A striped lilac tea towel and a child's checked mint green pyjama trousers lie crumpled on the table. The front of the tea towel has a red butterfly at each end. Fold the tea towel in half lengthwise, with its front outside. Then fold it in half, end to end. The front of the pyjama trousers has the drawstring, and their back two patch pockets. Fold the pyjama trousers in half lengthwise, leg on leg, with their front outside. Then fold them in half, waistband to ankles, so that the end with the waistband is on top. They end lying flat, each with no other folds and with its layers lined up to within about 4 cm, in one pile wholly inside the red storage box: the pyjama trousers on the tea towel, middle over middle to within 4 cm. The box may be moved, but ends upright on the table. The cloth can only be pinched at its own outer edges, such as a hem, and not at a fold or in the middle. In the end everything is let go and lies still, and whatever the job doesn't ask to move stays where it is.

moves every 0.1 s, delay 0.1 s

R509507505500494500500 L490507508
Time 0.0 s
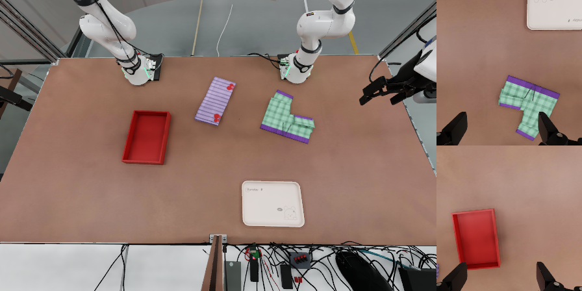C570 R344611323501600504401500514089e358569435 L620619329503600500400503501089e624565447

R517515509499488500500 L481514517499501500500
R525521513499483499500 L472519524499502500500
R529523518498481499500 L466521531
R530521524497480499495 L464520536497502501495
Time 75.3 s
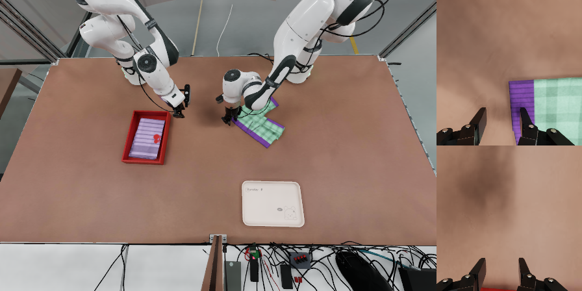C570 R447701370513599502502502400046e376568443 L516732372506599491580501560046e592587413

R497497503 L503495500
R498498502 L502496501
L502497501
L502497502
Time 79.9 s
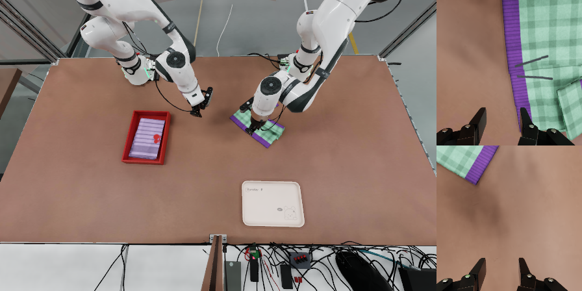C570 R475706373514599497470502404046e389574435 L544707346502600500576498564046e611576419

R546512496499512501500 L510516493502497505500
R545513495498512501500 L510517493503496505500
R544513495498512502500 L510517493503496505500
R544513495498512502500 L509516492503496505500
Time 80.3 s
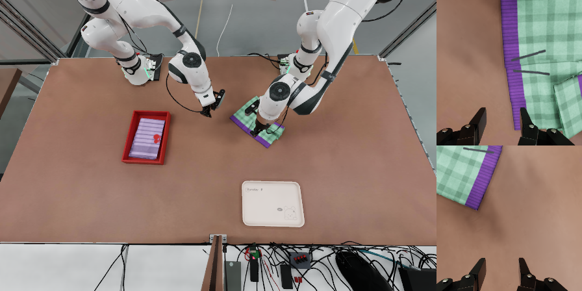C570 R489709374514599495457502410046e397579431 L549709344499600503574499567046e613576418

R544512496499512502500 L509516491502497505500
R544512495499512502500 L509516491502497505500
R543512495499512503500 L509517492502497505500
R530509494498508503500 L505515494502497504500
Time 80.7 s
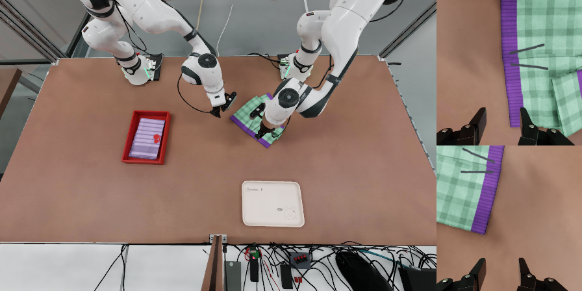C570 R504712375513599494444503417046e405585429 L553711342495600507572499570046e615577416

R528508493498507503500 L504515495501497504500
R525507493498507502500 L503514495501498503500
R524506493498507502500 L503513495501498503500
R518505494498504502500 L501512496501498503500
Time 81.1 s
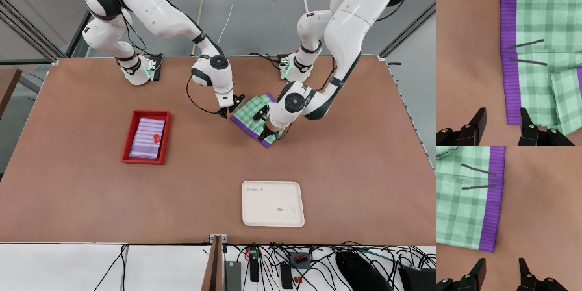C570 R511714375513599493438503421046e411590428 L556713341494599508570499571046e616578415

R515504495498504503500 L501512495501498503500
R513504494498503503500 L500512495501499503500
R512503494497503502500 L500511495500499503500
R511503494497503502500 L499511495500499503500
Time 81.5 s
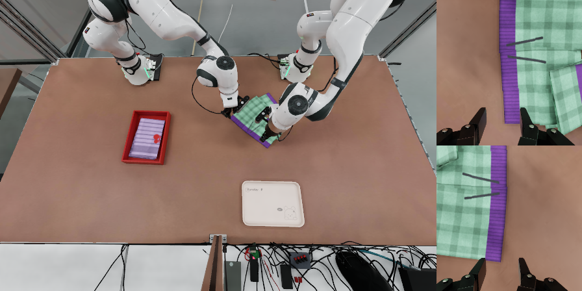C570 R516715375512599493435503424046e414593428 L557713340493599509570499572046e617578414

R510503495497503502500 L499511496500499503500
R509503495498503503500 L498511496
R509502495498502503500 L498511496500498503500
R508502495498502502500 L498511496
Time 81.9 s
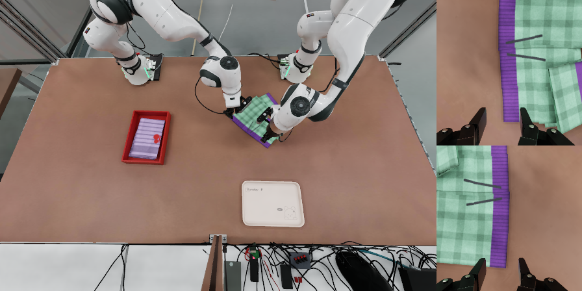C570 R519716375512599493432503426046e416595428 L558714340492599510569499572046e618578414

R506502494497501502500 L497511496
R502502495497500502500 L497511497
R500501495497500502500 L496510498
R499500495497500502500 L495510498
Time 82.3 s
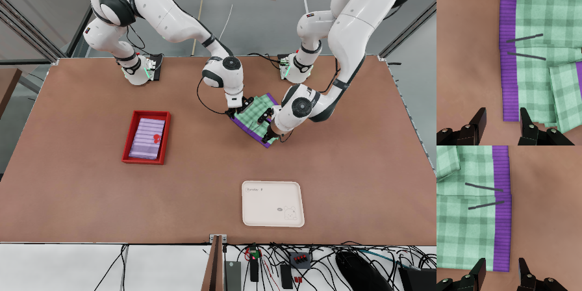C570 R520716375512599493432503427046e417597428 L559714339491599510569499573046e618578414

R499499495497500502500 L495510498
R499499495497500502500 L496510498
R499500496 L496509499
R499500498 L498507499
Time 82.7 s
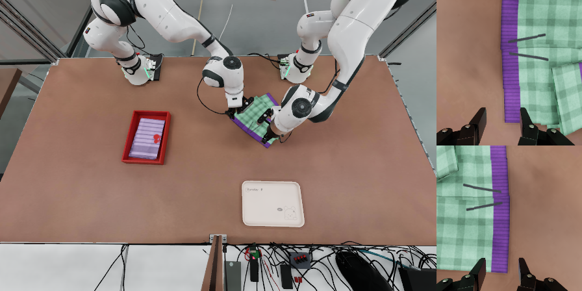C570 R520716374511599491431501427046e417597428 L558716339490599509568500573046e618579413

L499503499
hold
L501498499
L501497499
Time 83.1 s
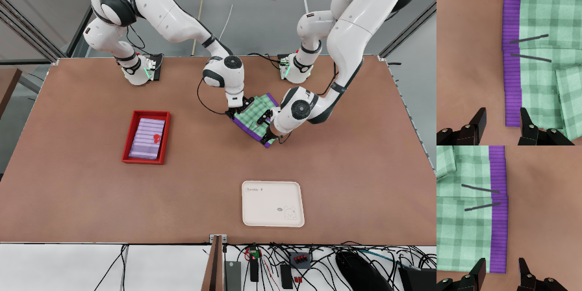C570 R520716374510599490431500427046e418597428 L557717339489599509568501573046e618580412

L501497499
L501497499
L501497499
L501497499
L501498500
L501498501
L501498501
L502499501
L502499501
L502499501
L502500501
L502500502
L502500502
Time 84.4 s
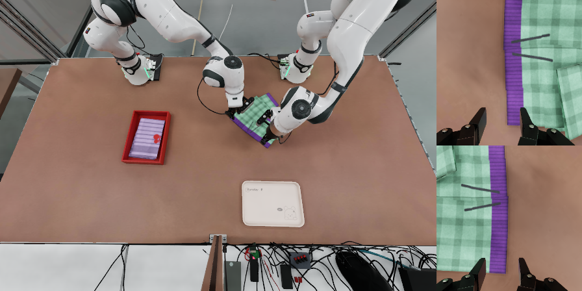C570 R520716374510599490431500427046e418597428 L557716338489599509568501573046e618580412

L502500502
hold
hold
hold
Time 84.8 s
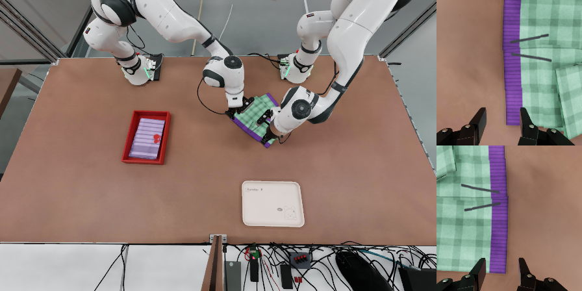C570 R520716374510599490431500427046e418597428 L557716339489599509568501573046e618580412

R501515502501503500500 L506514501501499499500
R501526503501506500500 L509525501501498498500
R501528503500506500500 L509527500501497499500
R503531501500504500500 L504532498501496500500
R504528499 L498533496500496501500
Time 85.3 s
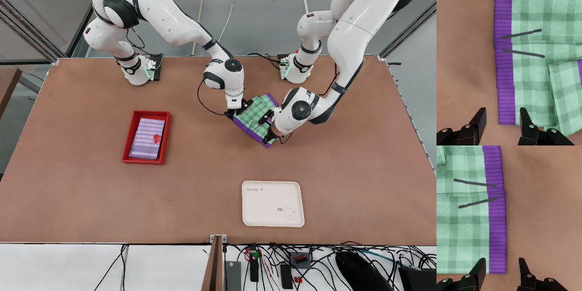C570 R519723375508599491428499431046e420600427 L561720340491599511569498573046e619580410

R505524497 L495533495500497501500
R506520495 L493531495499497501500
R505516495 L493528494499496500500
R505513496 L492524494499496500500
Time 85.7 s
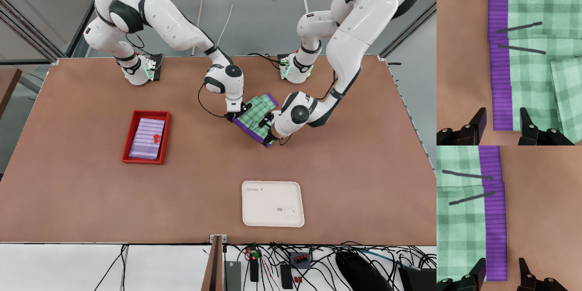C570 R519730376507599491427499432046e422603427 L562727341491599511569498573046e619583407

R505511496 L492521494499496500500
R505511496 L492520493499497500500
R505508496 L493517492499497500500
R505508497 L493517492499496500500
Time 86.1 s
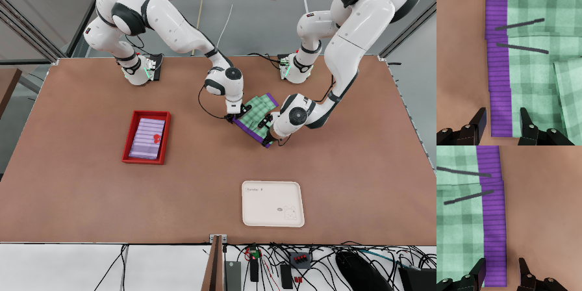C570 R519732375507599491427499432046e423605426 L562730341491599511569498573046e619585405

R505508497 L492518492499496500500
R504507497 L492516492499496500500
R504505497 L492515492499496500500
R504503496498500498460 L492513491499497500460
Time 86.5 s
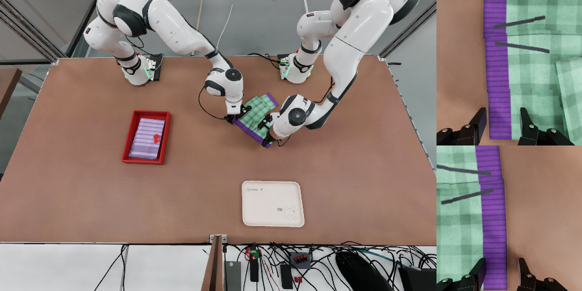C570 R519734376507599491427499432046e423606426 L562731341491599511569498573046e618585405

R504502496498500498460 L492512491499497500460
R504502496498500498460 L492511491499497501460
R500504495499500499471 L492512492499496501474
R501505500500500499487 L493511493499497500489
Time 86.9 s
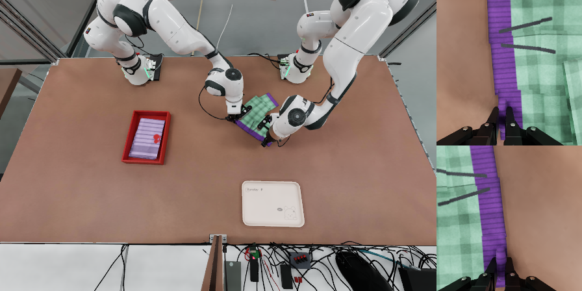C570 R520733374509599490427499432012e423606426 L561732340491599510568498574011e618586404

R500504501500500499488 L495509496500498500489
R500504501500500499488 L497505498500499500489
R500504501500500499488 L499505501
R498504502 L501505502
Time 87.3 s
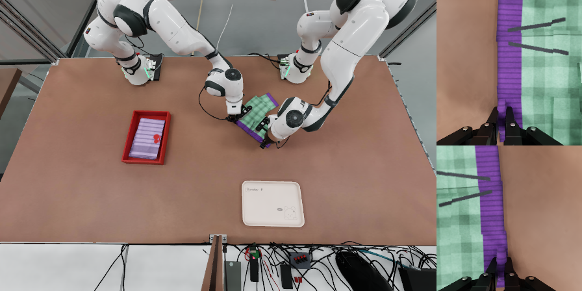C570 R521733374510599489427500431012e423606426 L560733339491599509566499575011e617587403

R496504503 L501505502
R496504503 L501505502
R496504503 L501505502
R496504503 L501505502
R496504503 L501505502
R496504503 L501505502
R496504503 L501505502
R496504503 L501505502
R496504503 L501505502
R496504503 L501505502
R496504503 L501505502
R496504503 L501505502
R496504503 L501505502
R496504503 L501505502
R496504503 L501505502
R496504503 L501505502
R497493504 L502493503
R498481506 L503482505
R498469506 L504470506
R497458506 L504458507
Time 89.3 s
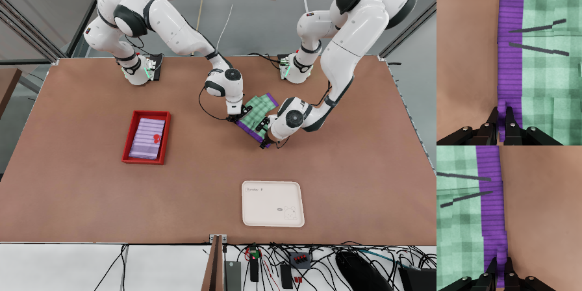C570 R521733374511599489427500431012e423605426 L560733338491599509566499575011e617586404

R484443497499493502490 L496444506499495500490
R471432487497486502490 L489435504497491501490
R456426478495480503490 L483430503495487500490
R459441484497484502490 L488446507496490500490
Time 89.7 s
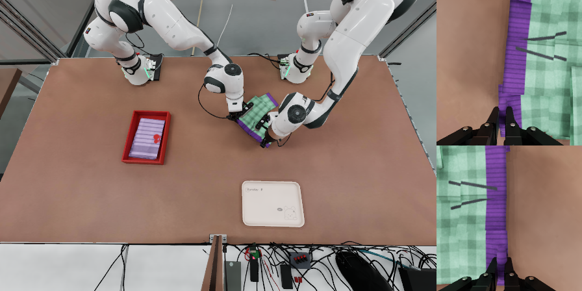C570 R518720368512598486435496424012e418599427 L555718335489599504560503580011e617581410

R453442484497483503490 L487448509496489500490
R451441484496482503490 L485447509496488501490
R448435480495480503490 L481442509496485501490
R446429477495480503490 L478436508495484501490
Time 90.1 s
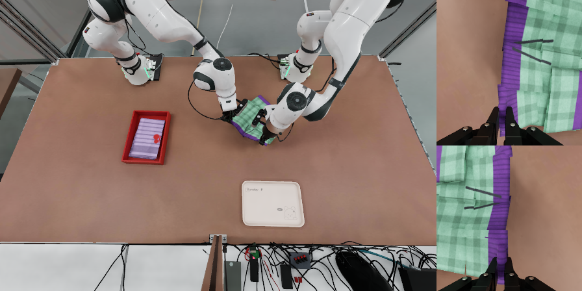C570 R508709361512598483447492416012e410590427 L550708334488599498551508586011e615577416

R457442487496485503490 L485448509497489500490
R457442488496486503490 L484446508497489501490
R457441487496485503490 L482444507496487502490
R454435482495483504490 L478439505495485502490
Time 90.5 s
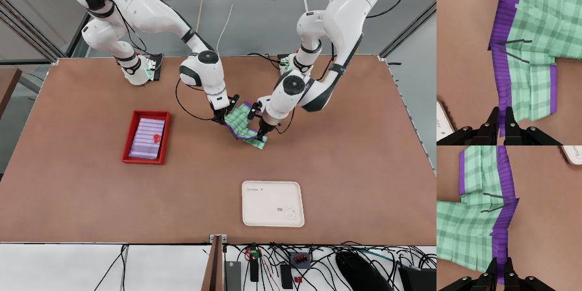C570 R498695353514597480460487410012e400582428 L543694333488599490540514591011e613573424

R451428478494483504490 L475432506495484503490
R461442488496487503490 L484447508497489501490
R463440491496487503490 L485445508497490501490
R463439491496486504490 L484443507497489502490
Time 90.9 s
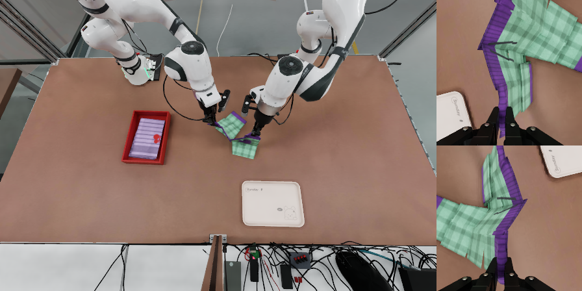C570 R487679343514596475474479406012e391576432 L534678331487598483525520595011e612571431

R460432486496485504490 L480436505496487502490
R460423484496485504490 L479428505496487502490
R462417485496486503490 L480423506495488501490
R468414487497487503490 L482421506495489501490
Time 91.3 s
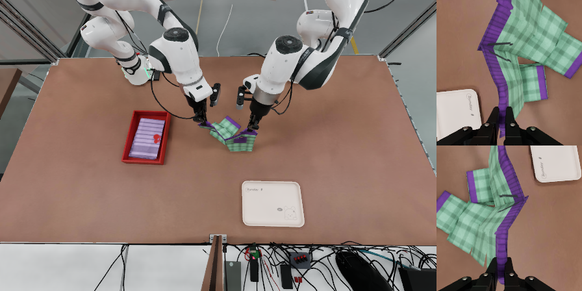C570 R478663336513595471486473405012e385573435 L527662330486596478513524596011e612569434

R472414490498488503490 L484420505495490501490
R478413494499489502490 L488419506496492500490
R482412497500491501490 L491419506497494500490
R487415500500492500490 L493421506498495500490
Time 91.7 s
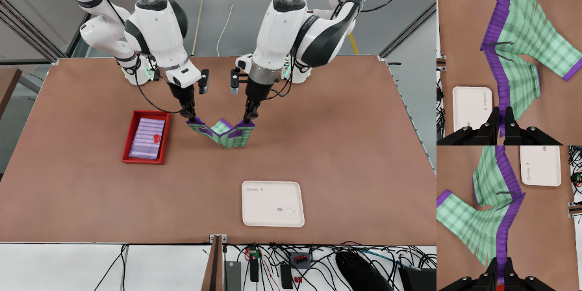C570 R471641330513594468496469405012e380570438 L521640330486595472503529596011e611568438

R489417502501493500490 L495423507499496500490
R492425506501494500490 L497430508
R495430508502496499490 L498436508
R497439510503496499490 L498446508
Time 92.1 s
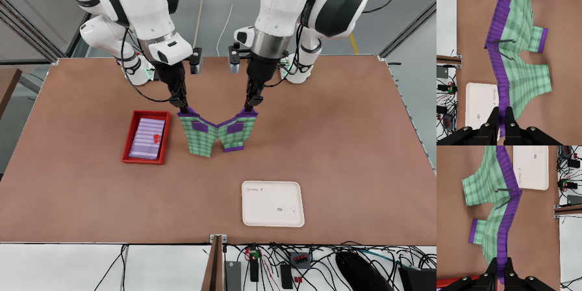C570 R468621328512594467499467406012e379570439 L521619329487594470498530595011e611568438

R499446510503496499490 L497454507
R501452509503496499490 L495460507
R503455508503496499490 L494462506
R504466507503496498490 L493472507
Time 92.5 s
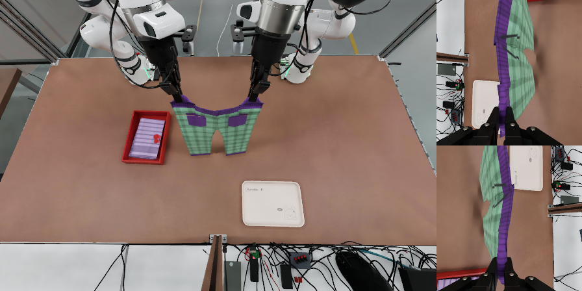C570 R467608329512594467499467406012e380570438 L522607329488594469497531595011e610569437

R504476506503496498490 L493481507
R503485507503496499490 L494489508
R502488508503496499490 L495492510
R502488509503496499490 L496493511
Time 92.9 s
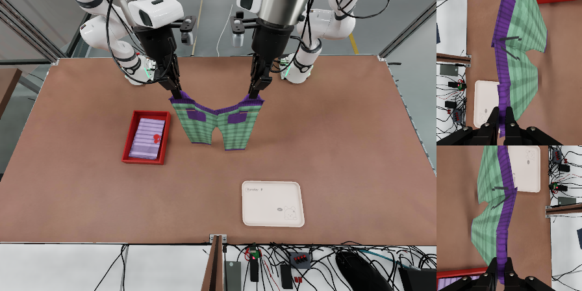C570 R468605328512594467499467406012e381571437 L521604328487594470497530595011e609570435

R501487509503496499490 L497492512
R500488508502497499490 L498492510
R500492505 L500494506
R500497502 L502497503
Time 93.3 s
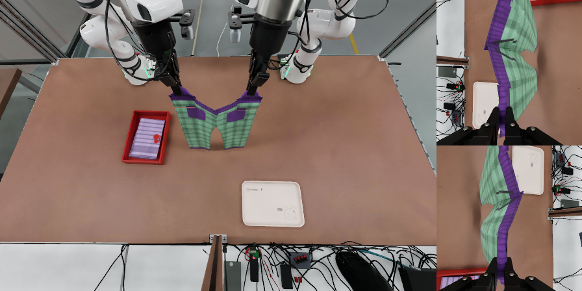C570 R468602330514594469501469405012e381571436 L519603331487595471499530596011e609570434

L503499501
R499502501 L503501500
L503501500
L502501500
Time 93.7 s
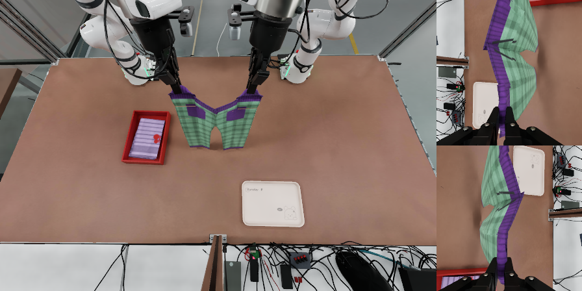C570 R468602330514594470501469405012e381571436 L520602331487595471499530596011e609570434

hold
hold
hold
hold
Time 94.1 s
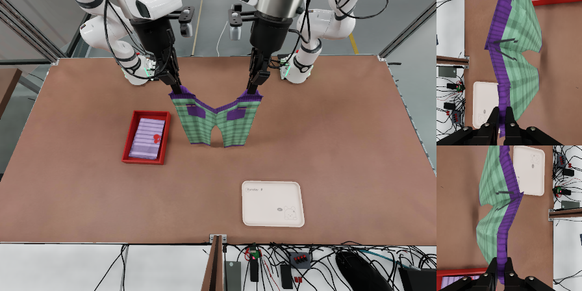C570 R468602330514594470502469405012e381571436 L520602331487595471499529596011e609570434

hold
hold
hold
hold
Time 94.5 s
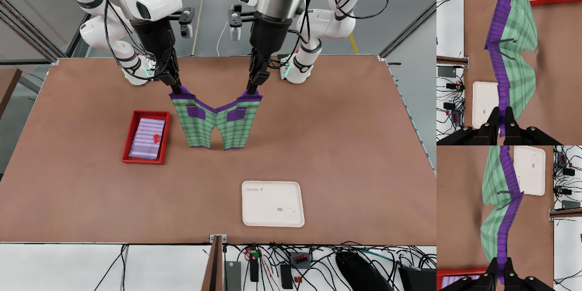C570 R468602330514594470502470405012e381571436 L520603331487595471499529596011e609570434

hold
hold
hold
hold
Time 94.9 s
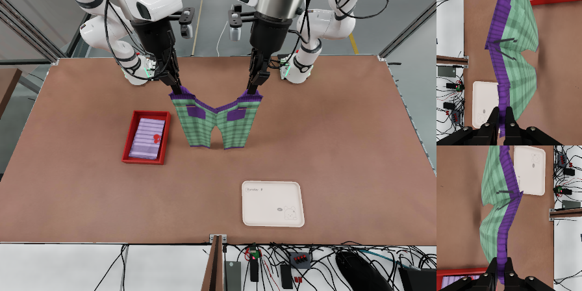C570 R468602330514594470502470405012e381571436 L520603331487595471499529596011e609570435

hold
hold
hold
hold
